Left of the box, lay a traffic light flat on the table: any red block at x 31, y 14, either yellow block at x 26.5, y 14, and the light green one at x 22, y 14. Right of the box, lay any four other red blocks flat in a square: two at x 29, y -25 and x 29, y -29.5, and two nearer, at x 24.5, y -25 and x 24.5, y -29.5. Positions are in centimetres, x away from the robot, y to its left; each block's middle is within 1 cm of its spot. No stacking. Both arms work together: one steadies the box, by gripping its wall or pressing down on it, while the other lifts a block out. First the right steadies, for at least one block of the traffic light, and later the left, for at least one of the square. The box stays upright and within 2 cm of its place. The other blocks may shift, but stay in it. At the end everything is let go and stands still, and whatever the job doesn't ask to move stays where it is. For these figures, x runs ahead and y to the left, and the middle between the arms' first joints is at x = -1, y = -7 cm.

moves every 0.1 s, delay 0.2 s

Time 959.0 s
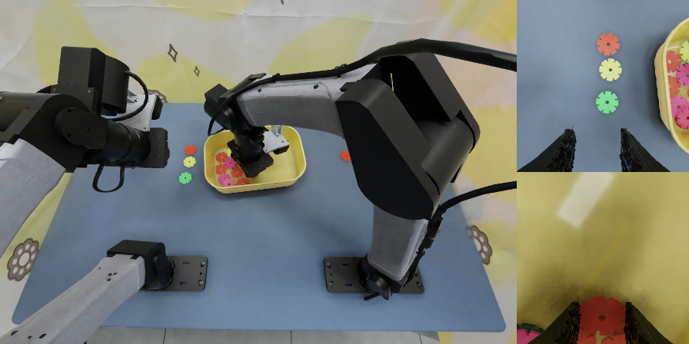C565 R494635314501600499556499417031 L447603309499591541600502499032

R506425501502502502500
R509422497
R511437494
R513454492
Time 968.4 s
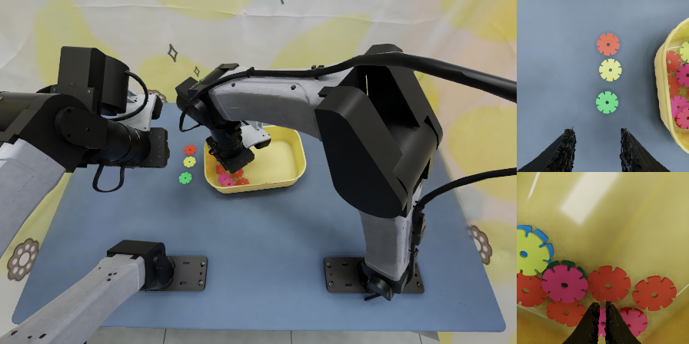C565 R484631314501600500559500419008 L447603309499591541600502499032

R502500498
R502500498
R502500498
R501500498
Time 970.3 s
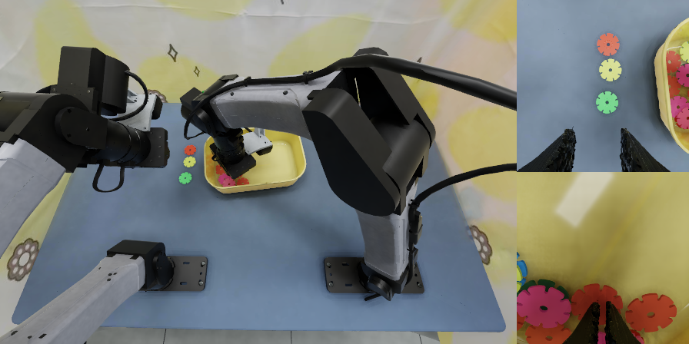C565 R485636313502600499558498418008 L447603309499591541600502499032

R509496510503497505500
R513496511502498503500
R516497511502498502500
R518497510
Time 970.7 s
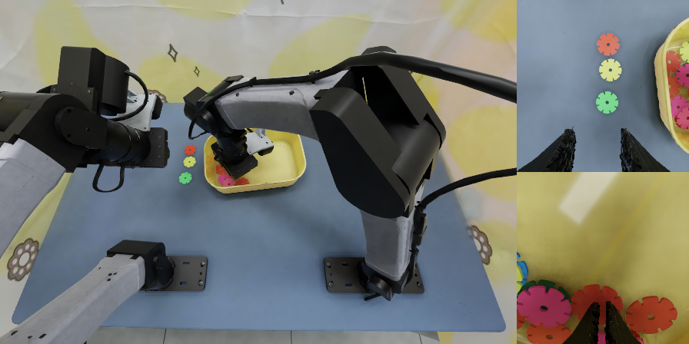C565 R485636313498600500559501419008 L447603309499591541600502499032

R519497509502498500500
R520497509
R521497508
R522497508
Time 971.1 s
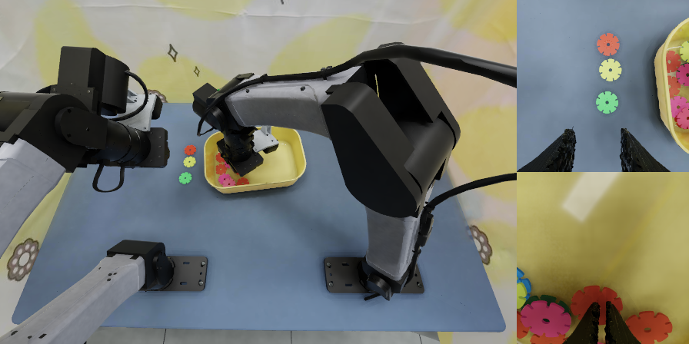C565 R488635315497600500559502419008 L447603309499591541600502499032

R522497507
R519497506
R515497504502498498500
R512485504501498498500
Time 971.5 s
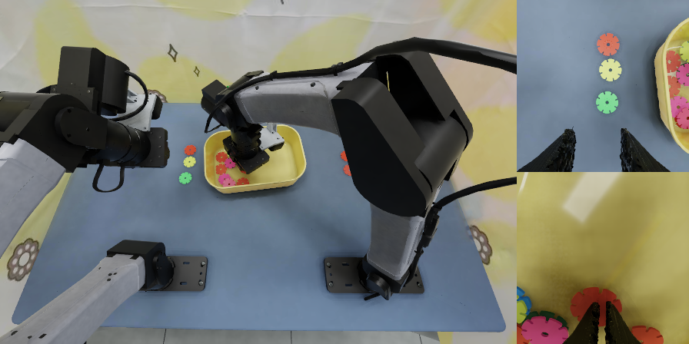C565 R492635316496600501558503419008 L447603309499591541600502499032

R510473504501498498500
R505464501501499498500
R497457499
R495452500503504500523
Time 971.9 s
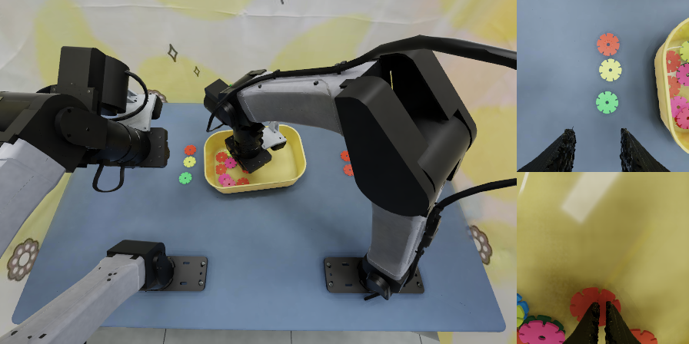C565 R493634316498600499559500419008 L447603309499591541600502499032

R498450500502509500522
R501454498502511500525
R503456498502511500514
R504480497501507499507
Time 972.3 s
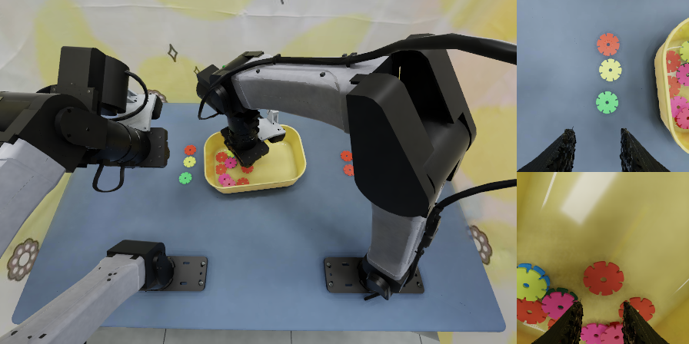C565 R491626317499600499554500416035 L447603309499591541600502499032

R504501497500504498500
R503503498
R503502498
hold
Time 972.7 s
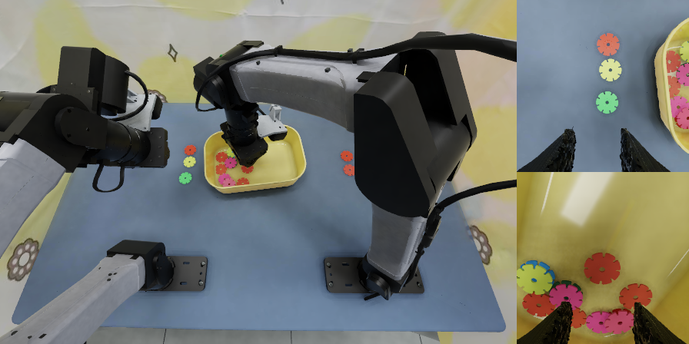C565 R492625316500600497548497413042 L447603309499591541600502499032

R499498502
R500498502
R500498502
R500498502
R500498502
R499498502
R500498501
R499498501
